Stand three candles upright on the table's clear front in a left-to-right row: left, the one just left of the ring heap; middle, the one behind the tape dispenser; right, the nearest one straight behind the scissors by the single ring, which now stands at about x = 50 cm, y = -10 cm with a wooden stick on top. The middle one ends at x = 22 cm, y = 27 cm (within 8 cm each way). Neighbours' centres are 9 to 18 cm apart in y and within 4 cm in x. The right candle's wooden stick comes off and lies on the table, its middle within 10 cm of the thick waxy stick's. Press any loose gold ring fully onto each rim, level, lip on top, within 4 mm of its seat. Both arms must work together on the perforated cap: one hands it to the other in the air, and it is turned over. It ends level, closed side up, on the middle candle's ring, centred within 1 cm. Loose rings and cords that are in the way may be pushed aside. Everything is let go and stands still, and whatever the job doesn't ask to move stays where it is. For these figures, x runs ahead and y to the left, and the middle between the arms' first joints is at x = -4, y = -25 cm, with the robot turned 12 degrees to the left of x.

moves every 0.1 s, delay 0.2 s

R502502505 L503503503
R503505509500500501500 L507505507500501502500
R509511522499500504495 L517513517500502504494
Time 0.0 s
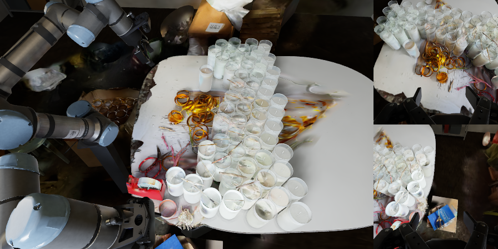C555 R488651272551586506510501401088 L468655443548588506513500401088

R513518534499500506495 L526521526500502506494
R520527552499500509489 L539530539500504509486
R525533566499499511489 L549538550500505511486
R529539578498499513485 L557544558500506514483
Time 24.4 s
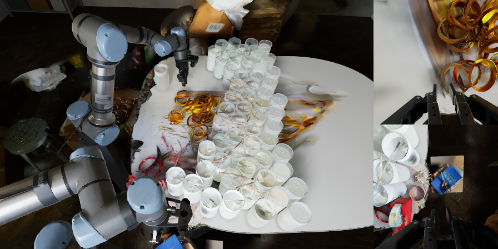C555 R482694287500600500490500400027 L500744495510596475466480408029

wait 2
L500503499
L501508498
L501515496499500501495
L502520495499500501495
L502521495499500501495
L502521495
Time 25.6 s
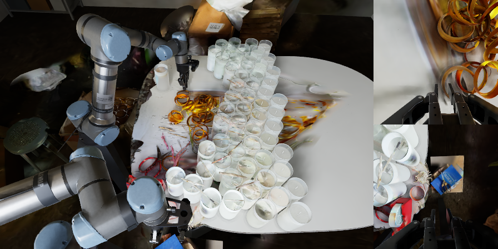C555 R482694287500600500490500400027 L501751493509596474466478408024

L500505499500500500476
L500503499500500500476
L500502499500500500476
hold
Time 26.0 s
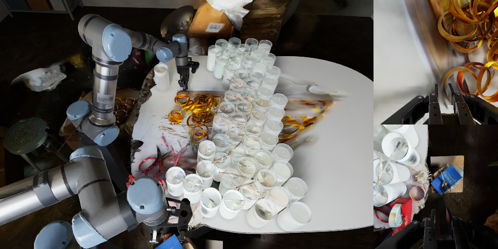C555 R482694287500600500490500400027 L501753492509596474466478408024

L500500500500500500490
L500500500500500500494
L500499505500500500494
L500498509500500500494
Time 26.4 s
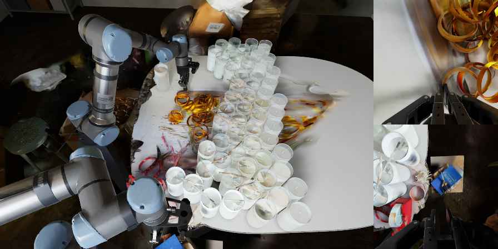C555 R482694287500600500490500400027 L501754492509596474466478408007

L499497516
L499496522
L499488523
L500480521
L499466518503498500494
L498454515505497501494
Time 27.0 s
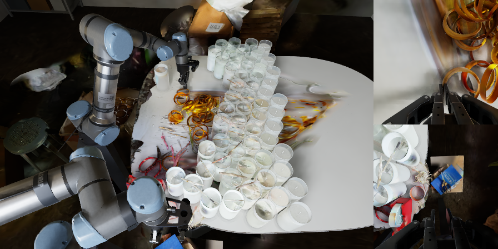C555 R482694287500600500490500400027 L501753496509596474466478409007

L494434516513493502494
L491419518519490503494
L488406520525487503494
L486397521529486504494
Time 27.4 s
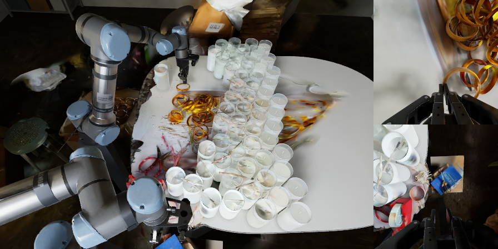C555 R482694287500600500490500400027 L501743500509597478469482407007

L483395521531485504494
L481395521532484504494
L471410519528486503494
L463425517525487502494
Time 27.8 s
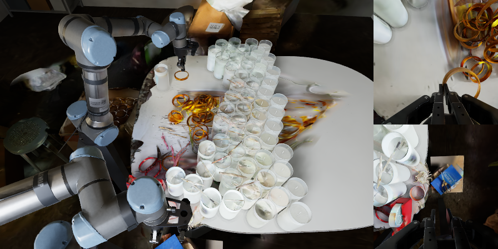C555 R482694287500600500490500400027 L497721505506600501479502402007

L447452512517491501494
L434476507511494501494
L428494504506497500494
L427505503503499500494
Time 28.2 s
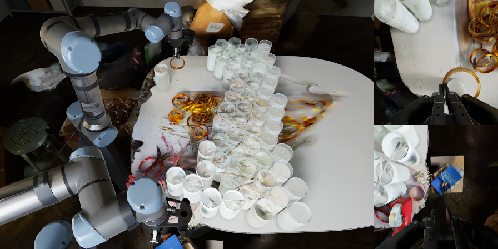C555 R482694287500600500490500400027 L489703509503598522489522403007

L439508501
L452508501
L468505500
L481503500
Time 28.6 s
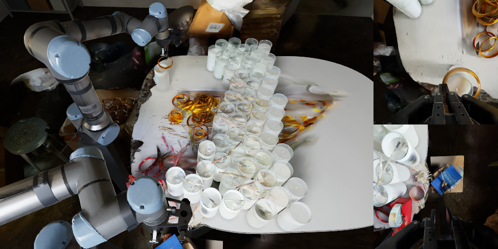C555 R482694287500600500490500400027 L473703510503597525491525404007

L489500500
L495499500
L497498500
L498498501
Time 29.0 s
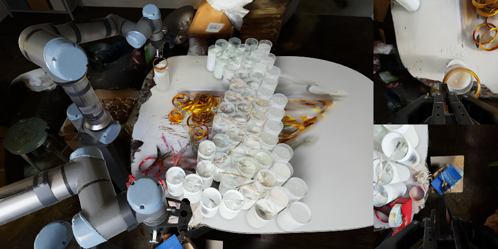C555 R482694287500600500490500400027 L467704510503597525491526404007

L499498501
L499498501
L499498500
hold
hold
L499498500
L499498501
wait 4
L500503500
L500507500
L500512500499500500494
L500516500498500500494
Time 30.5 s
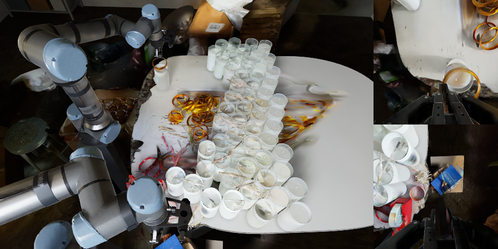C555 R482694287500600500490500400027 L466704510503597526491526404007

L500518500
L500518500
L500516500
L500515500
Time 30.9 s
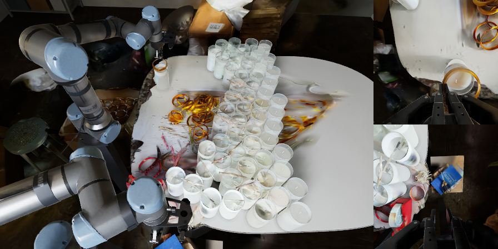C555 R482694287500600500490500400027 L466707510503597525491525404007

L501511502
L501508504499500501494
L501506506
L501504508498500501494
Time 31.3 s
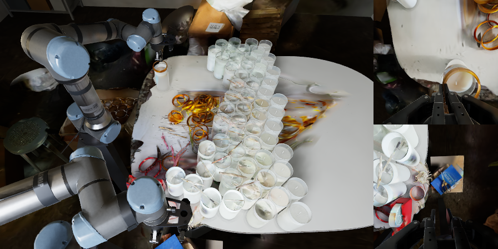C555 R482694287500600500490500400027 L466710510503597524491525403007

L501502509
L501502510
L501504508496500500494
L501505506494500501494
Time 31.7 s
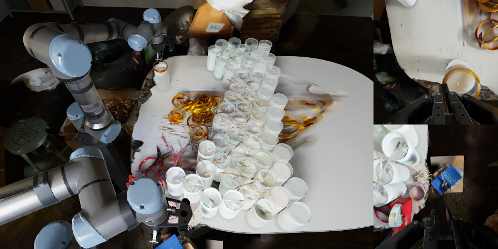C555 R482694287500600500490500400027 L466711511502597523491523403007

L501508504491500501494
L501510503488500501494
L500511503486499501494
L500512503485499501494
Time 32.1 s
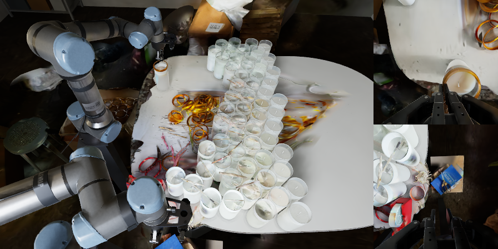C555 R482694287500600500490500400027 L467712513502598519491519402007

L500511502486500501494
L500510500487500501494
L500509498489500501494
L500508497491500501494
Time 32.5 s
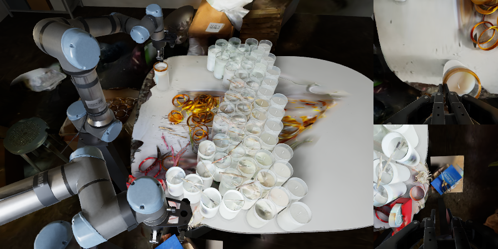C555 R482694287500600500490500400027 L467715513501600507491507401007

L500506497494500501494
L500504498496500501494
L500503499498500501514
L500502499499500500514
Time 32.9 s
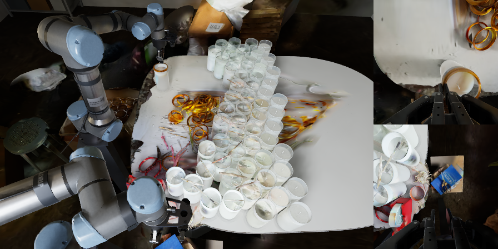C555 R482694287500600500490500400027 L467717513500600500491500400007

L500501500499500500514
L500501500499500500514
L500501500499500500506
hold
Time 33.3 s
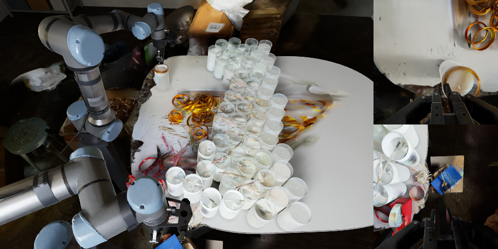C555 R482694287500600500490500400027 L467717513500600498491498400018

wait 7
L500494500
L500489500
L500477499
L500467498
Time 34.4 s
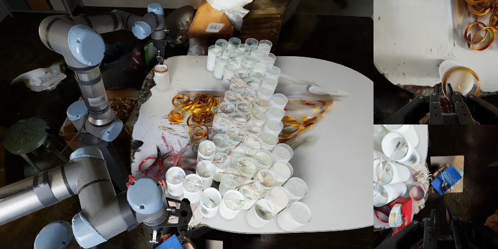C555 R482694287500600500490500400027 L467717513500600497491497400021

L502467488
L503470478
L506479456501500500506
L509487439501500500506
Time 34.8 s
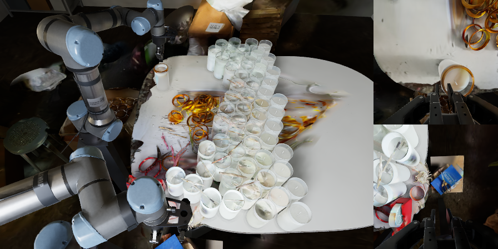C555 R482694287500600500490500400027 L467711512500600497491497400021

L511494419501500500512
L512498405501500500512
L513500396501500500513
L514501392501500500511
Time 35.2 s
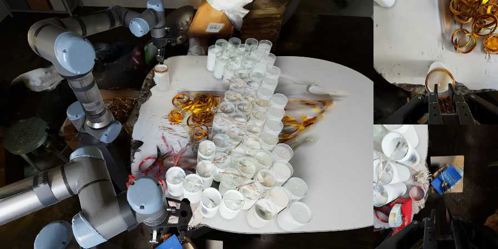C555 R482694287500600500490500400027 L469707499500600498491498400026

L514501390500500500512
L514501389500500500510
L514501388500500500512
L513502387500500500511
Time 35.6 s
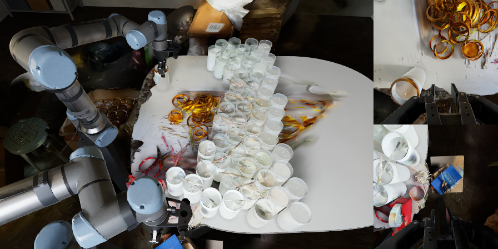C555 R482694287500600500490500400027 L473707474500600499491499400037

L513502387500500500512
L513502387501500500511
L513502387501500500512
L513501387501500500510
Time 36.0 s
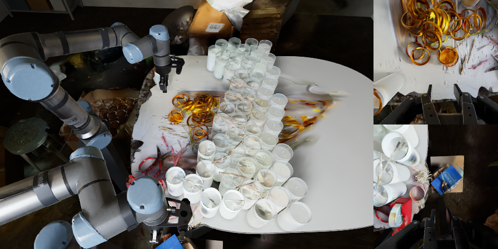C555 R482694287500600500490500400027 L477707447500600499491499400048

L513501388501500500512
L513501388500500500510
L513501388500500500512
L514501388500500500510
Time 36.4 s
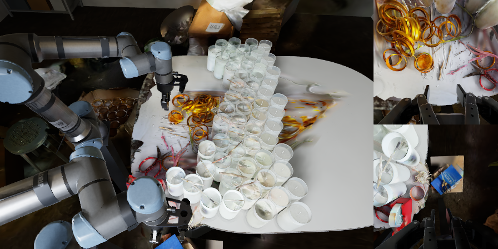C555 R482694287500600500490500400027 L480707420500600499491499400059

L514501387500500500511
L515501387500500500511
L515501387500500500512
L515501387501500500511
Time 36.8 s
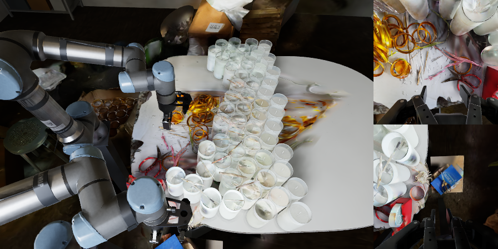C555 R482694287500600500490500400027 L484708393500600499491499400069

L514501389501500499512
L514501390501500499510
L512505403501500499509
L511509415500500500508
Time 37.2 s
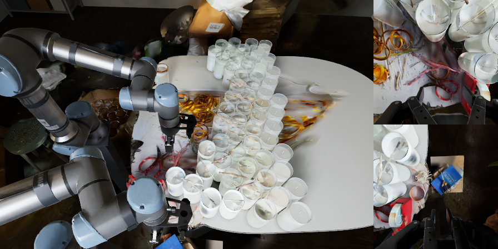C555 R482694287500600500490500400027 L488708366499600500491500400080

L508519435
L506528451
L504530467
L502529478
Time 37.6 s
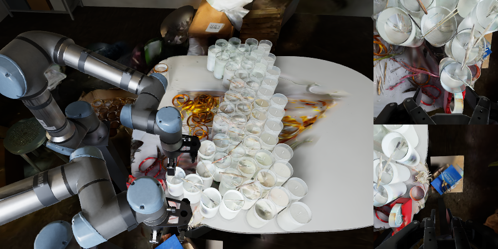C555 R482694287500600500490500400027 L490710345500600500491500400088

L501521487
L499515493
L499509497
L499505499
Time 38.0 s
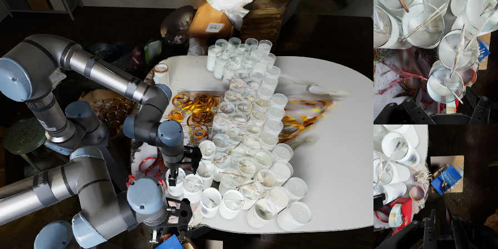C555 R482694287500600500490500400027 L491716339500600500491500400088

L499503500
hold
hold
hold
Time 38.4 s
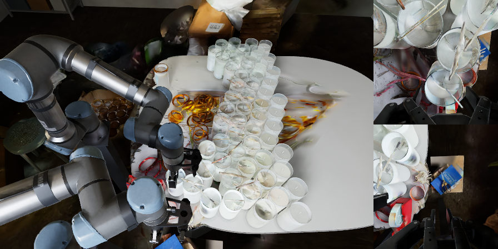C555 R482694287500600500490500400027 L491718338500600500491500400088

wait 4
L501498500
L501498499
L501498499
hold
hold
hold
L501500499
L501500498
L501502498
L501504498
L501507499
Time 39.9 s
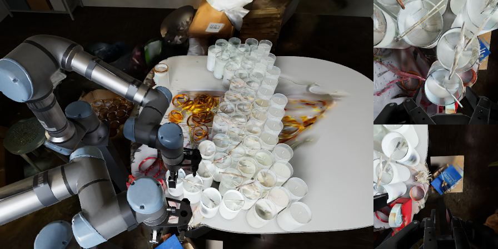C555 R482694287500600500490500400027 L491718338500600500491500400088

L500509499
L500513500
L499517500
L499519500
L499520500
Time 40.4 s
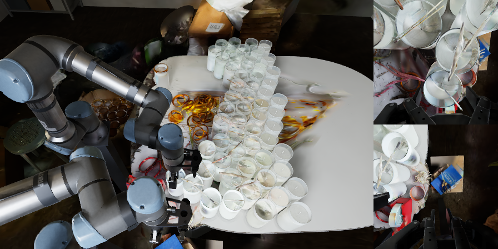C555 R482694287500600500490500400027 L492719338500600500491500400088

L499516500
L499512501
L499508501501500500473
L499506501501500500473
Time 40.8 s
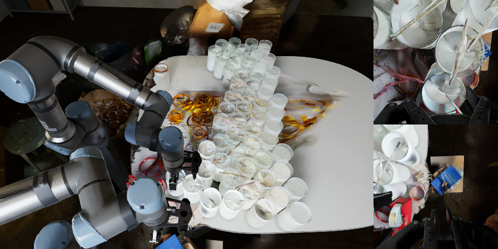C555 R482694287500600500490500400027 L492723338500600500491500400088

L499505501501500500473
L499504501
L499504501500500500479
L499504501500500501479
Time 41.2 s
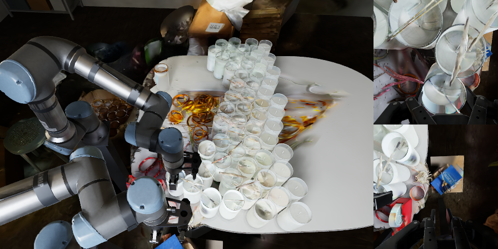C555 R482694287500600500490500400027 L492724338500600500491500400082

L498502503500500501478
L496500505
L494500509
L492500514
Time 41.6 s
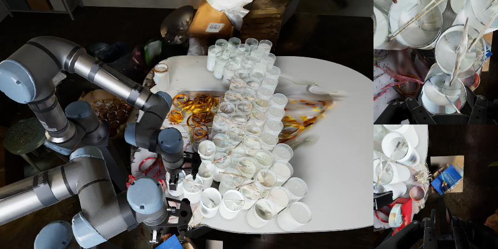C555 R482694287500600500490500400027 L492724337501600500491500400082

L492498516
L492496517
L494484514
L497472511
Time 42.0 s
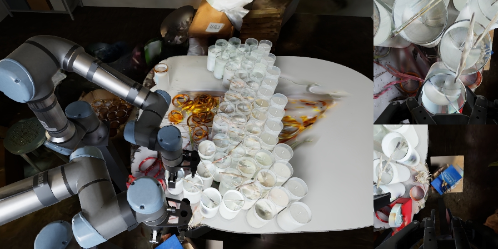C555 R482694287500600500490500400027 L490724340500600500491500400082

L498462512
L500454513
L499459528
L497466542
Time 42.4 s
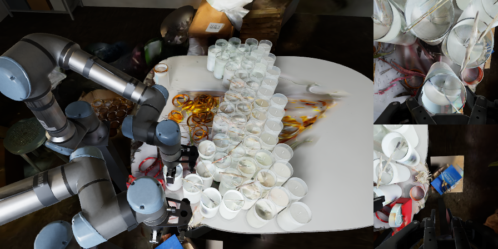C555 R482694287500600500490500400027 L489719343499600500491500400082

L490476561
L483485576
L475493586
L471497592
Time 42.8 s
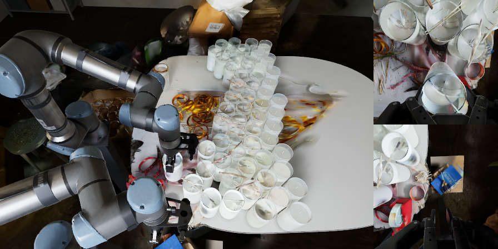C555 R482694287500600500490500400027 L488710352500600500491500400082

L468499595
L466500596
L465501597
L464501597
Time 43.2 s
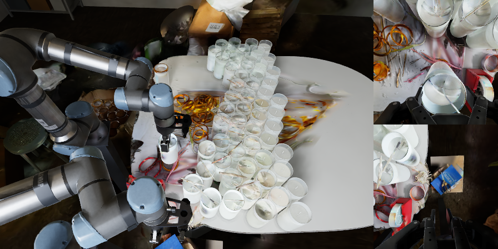C555 R482694287500600500490500400027 L482709374500600500491500400082

L464502596
L464502596
L466503596
L468504597
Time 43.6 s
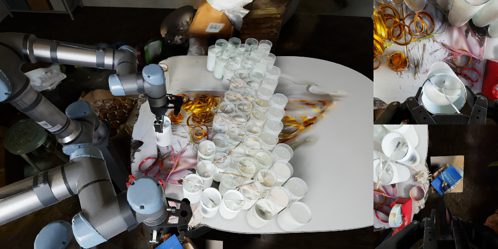C555 R482694287500600500490500400027 L474709397500600500491500400082

L472506598
L476508599
L482511600
L487514601
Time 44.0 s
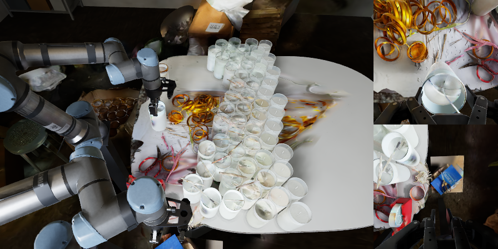C555 R482694287500600500490500400027 L467710421500600500491500400082

L491516601
L495519601
L497518593
L499516585
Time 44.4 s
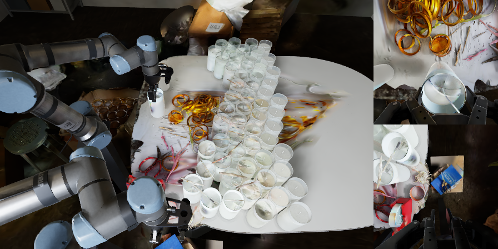C555 R482694287500600500490500400027 L463713445500600500491500400082

L499512567
L500509552
L500506534
L500503521
